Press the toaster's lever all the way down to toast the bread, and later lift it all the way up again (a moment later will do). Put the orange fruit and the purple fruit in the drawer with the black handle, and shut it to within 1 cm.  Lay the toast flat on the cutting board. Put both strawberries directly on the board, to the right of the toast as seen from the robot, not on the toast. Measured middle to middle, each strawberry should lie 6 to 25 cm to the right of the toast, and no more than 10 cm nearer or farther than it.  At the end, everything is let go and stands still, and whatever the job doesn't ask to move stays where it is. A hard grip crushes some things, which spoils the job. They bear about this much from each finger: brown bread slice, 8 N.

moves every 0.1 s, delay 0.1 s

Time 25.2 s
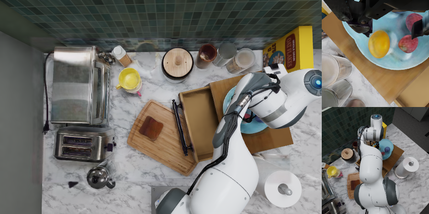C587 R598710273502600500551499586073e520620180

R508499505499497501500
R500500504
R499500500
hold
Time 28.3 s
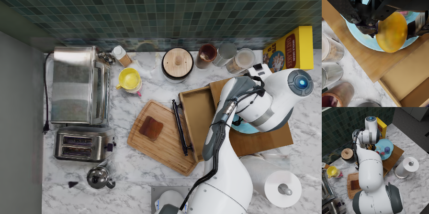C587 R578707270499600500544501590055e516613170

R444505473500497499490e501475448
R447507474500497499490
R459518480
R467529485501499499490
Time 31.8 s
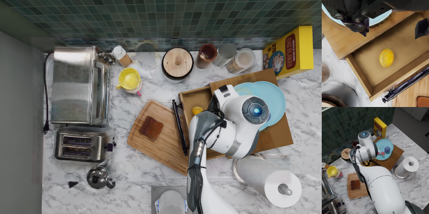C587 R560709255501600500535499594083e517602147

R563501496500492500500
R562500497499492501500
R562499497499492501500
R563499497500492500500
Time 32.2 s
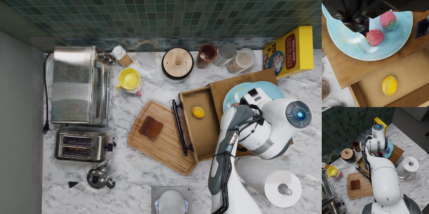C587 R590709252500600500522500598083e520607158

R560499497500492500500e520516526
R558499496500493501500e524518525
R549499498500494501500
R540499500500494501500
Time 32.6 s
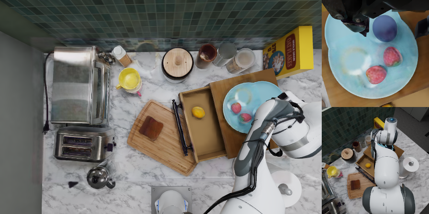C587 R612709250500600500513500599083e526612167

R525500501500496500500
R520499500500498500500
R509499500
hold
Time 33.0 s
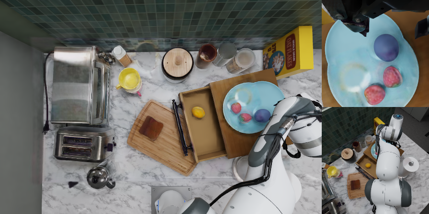C587 R623709250500600500508499600083e532617172

hold
hold
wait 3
R494510500
R489520500
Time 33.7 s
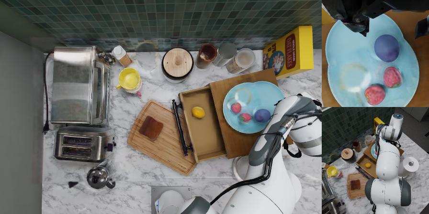C587 R623710250500600500508500600083e532618173

R488531501
R490533501
R496529500
R499525500
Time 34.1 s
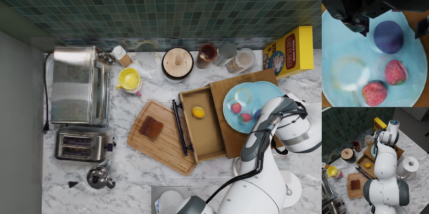C587 R618723250500600500508500600083e530618174

R500517501
R500513501
R500506501500499501460
R500503500500499501460
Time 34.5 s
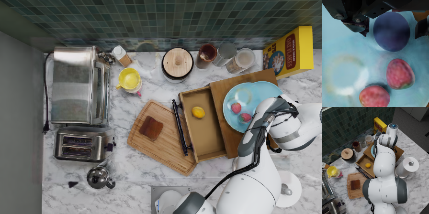C587 R618728250500600500508500600082e530619176

R501500501500500500460
R500499501500500500460
R499500500500500500460
R500500500500500500460
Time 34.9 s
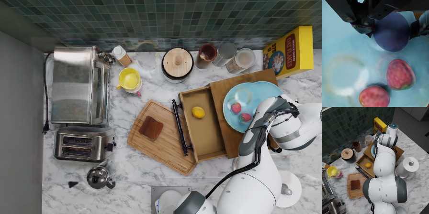C587 R619729250500600500508500600065e531620176

R500500500500500500460
R500487500
R500473500
R497457498
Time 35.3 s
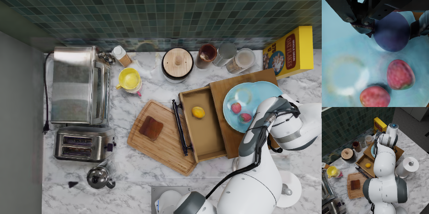C587 R619726251500600500508500600065e531619175

R495452497
R486463494
R477474491
R459491484
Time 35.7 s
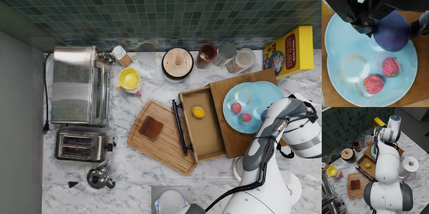C587 R615708249499600500508500600065e528613168

R448498479
R440503476
R440503476
R440502476
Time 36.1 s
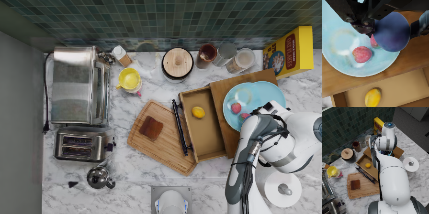C587 R593707241499600500508500600065e523604149

R439502476
R442504477
R444507478
R455519483
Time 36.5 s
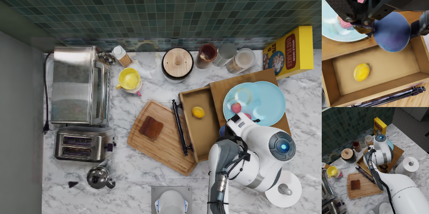C587 R567708232499600500508500600065e523600127

R464528487
R481545493
R490554496e493498521
R498558500
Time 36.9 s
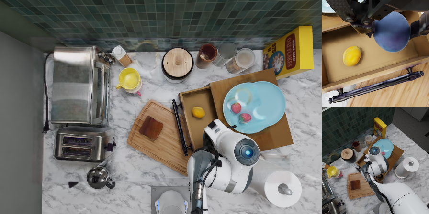C587 R554722226499600499508501600065e523600122

R499557502
R499547503
R500543502
R500533502
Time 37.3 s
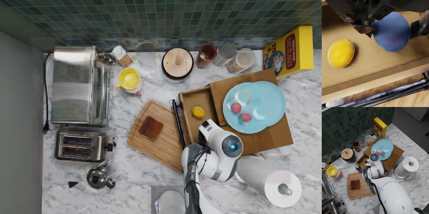C587 R554744226500600499508501600065e520601138

R500529502
R499520502
R499515501
R498506501501499500518
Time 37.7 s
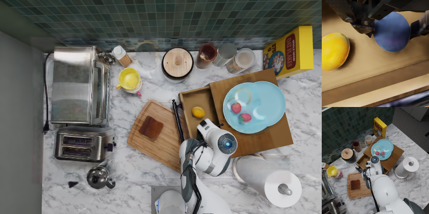C587 R554755226500600500508500600065e518603149

R499502501501499500518
R499500501500499500518
R499500500500500500513
hold
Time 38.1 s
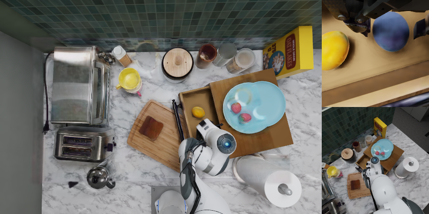C587 R554756226500600500508500600081e518603150

hold
hold
R499485500
R499471500
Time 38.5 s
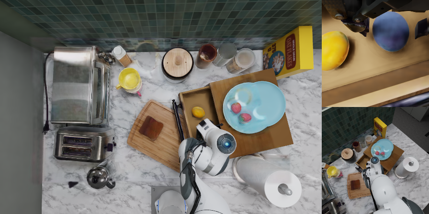C587 R554756227500600500508500600083e518603148

R500451499
R501443498
R495448498
R487457497
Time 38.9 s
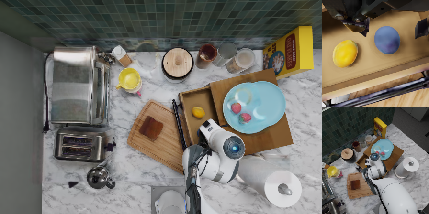C587 R553733227499600501508499600083e521600130

R471477497499494499489
R461488497500489499489
R445500496500488500491
R438504496500488500500
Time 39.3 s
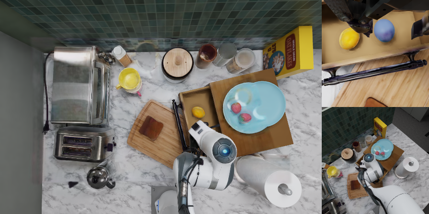C587 R537727226500600500495500600072e522600121

R438508497500487499500
R444512498501487500500
R461525498501492500500
R473536499500497500500
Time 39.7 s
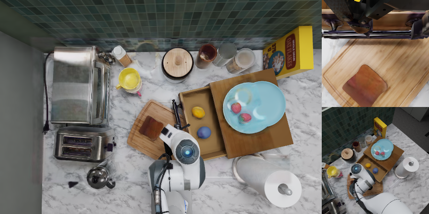C587 R514732224500600500477500597072e520600123

R489545501
R495545502
R510534503
R518524505
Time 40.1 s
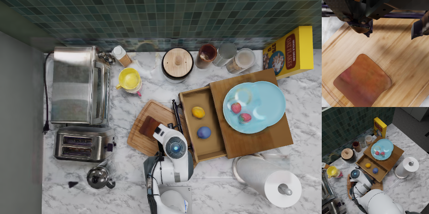C587 R511748224501600500477501597072e516600134

R524509507
R526502508
R536499510
R548500512
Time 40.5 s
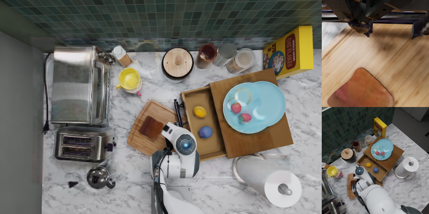C587 R521753227501600500477500597072e515601141

R554500513
R552500512
R544500510
R540500510
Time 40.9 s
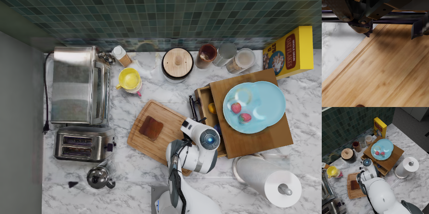C587 R542752231501600500477500597072e516602147

R529501507
R523501506
R515500504
R510500503
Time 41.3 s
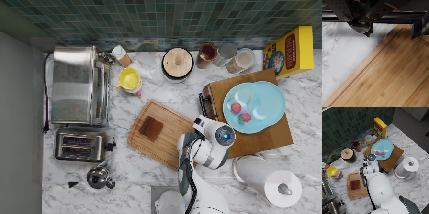C587 R553753234501600500477500597072e516604152

R507500502
R507500502
R506500501
R504500501
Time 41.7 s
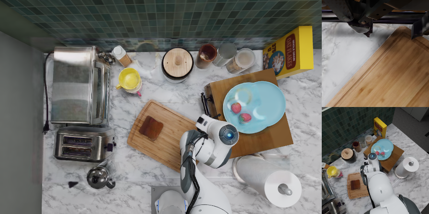C587 R556753235500600500477500597072e517604153

R504500501
R504500501
R504500501
R504500501
R504500501
R504500501
R497489500
R491478498
R490459497
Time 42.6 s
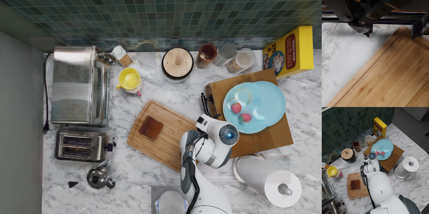C587 R555750235501600500477500597072e517604151

R494451495500501501500
R502443497500503500500
R504439499
R512444502499502499500
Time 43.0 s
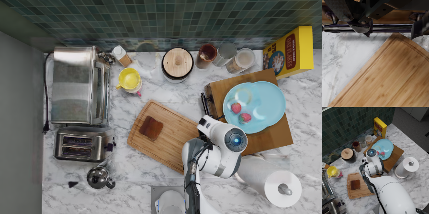C587 R553729234500600501479499598072e521600134

R520452503499503500500
R535470507499507500500
R542479510499509500500
R553492514499510500500
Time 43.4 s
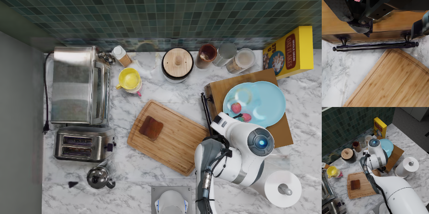C587 R564711236500600501488499599072e522600130

R556497517500510500500
R557499517500510500500
R555498516500509501500
R545498514499507501500
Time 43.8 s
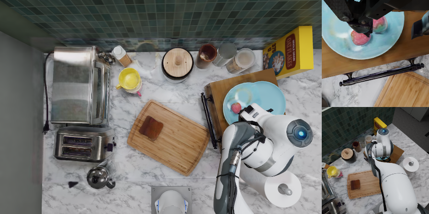C587 R587710243501600501503499600072e522602145

R538498511500506501500
R525498508500504500500
R518498505500502500500
R508500503
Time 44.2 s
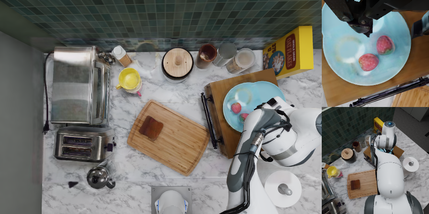C587 R602709247501600501512499599072e523607158

R502500502
hold
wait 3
R495510500
R489521501500501501500
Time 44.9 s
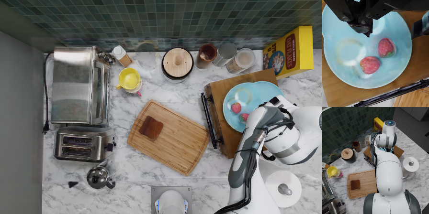C587 R603709247501600500512500599072e523608160

R489532502
R493534503
R498530502
R500525501
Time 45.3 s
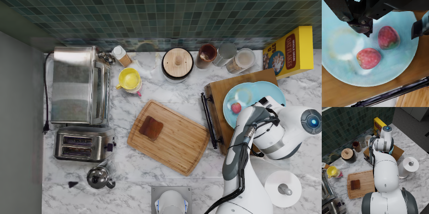C587 R599721248500600500513500599072e523609163

R501517501
R501513501
R500507501500500500460
R501503500500500500460
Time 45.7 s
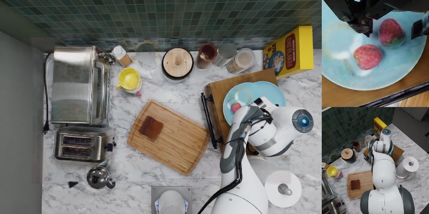C587 R599728248500600500513500599070e523611165

R501501501500500500460
R500500501500500500460
R500501501500500500460
R500501500500500500460
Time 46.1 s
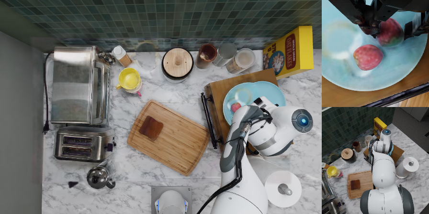C587 R599728248500600500513500599047e523611166

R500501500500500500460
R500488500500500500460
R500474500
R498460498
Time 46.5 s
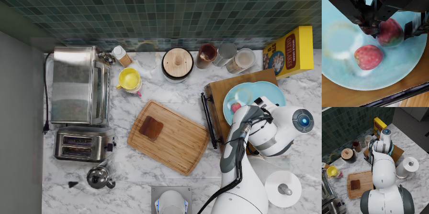C587 R599726248500600500513500599047e523610165

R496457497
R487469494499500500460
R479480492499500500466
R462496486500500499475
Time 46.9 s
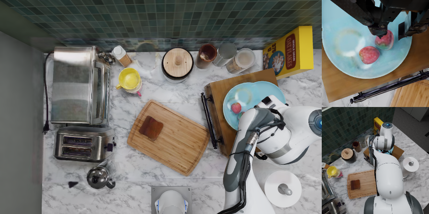C587 R595710247499600500512500599022e522606157

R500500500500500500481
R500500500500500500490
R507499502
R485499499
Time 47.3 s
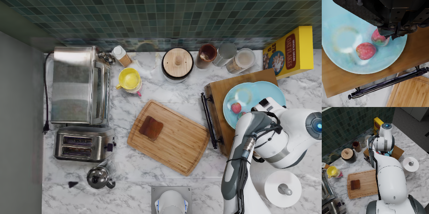C587 R591709246499600499513501599000e522605153

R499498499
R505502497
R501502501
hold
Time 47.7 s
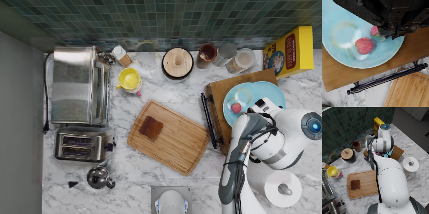C587 R589709245499600500512501599000e521604151

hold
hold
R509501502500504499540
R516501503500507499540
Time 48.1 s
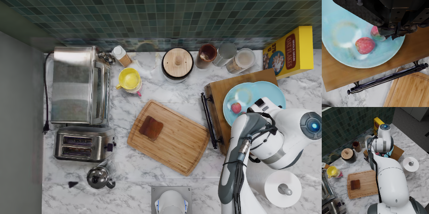C587 R590709245499600500515500599002e522605153

R521502505500508499540
R521501505501509499540
R516500504500507499540
R512500503500505500540
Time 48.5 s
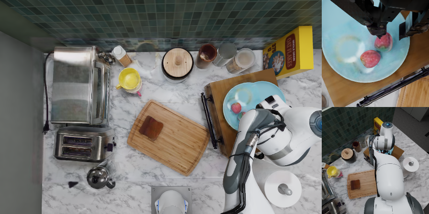C587 R598709247501600500525499597032e522606157

R505500502500502500535
R502500500500501500526
R499499499500500500518
R499500499500500500510
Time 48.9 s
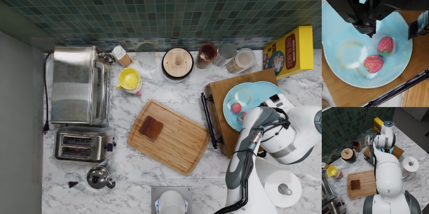C587 R600709248501600500529499596066e523607159

hold
hold
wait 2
R495510500
R491520501
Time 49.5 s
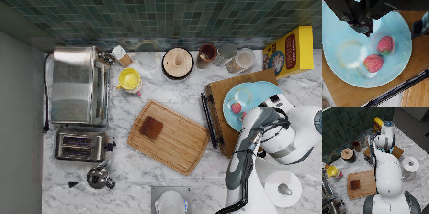C587 R600710248501600500528499596072e522607159

R491531503
R494533503500500500500
R498529502
R500523502
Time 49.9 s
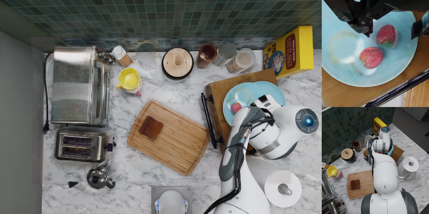C587 R597722248501600500528500596072e522608162

R501516502
R500513501
R500507501500500501460
R500502501501500501460
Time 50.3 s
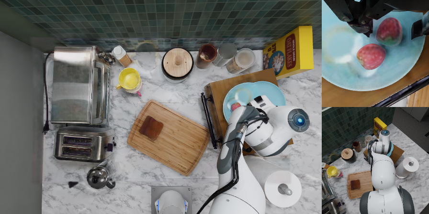C587 R597728248501600500528500596071e522610165

R501499501501500500460
R500500501500500500460
R499501500500500500460
R499501500500500500460
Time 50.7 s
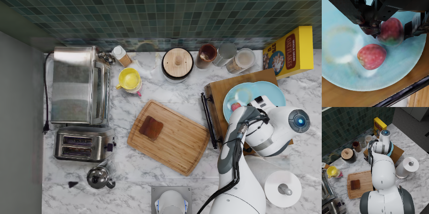C587 R597728248500600501528499596046e522610165

R499501500500500500460
R499488500500500500460
R499475500
R498460498
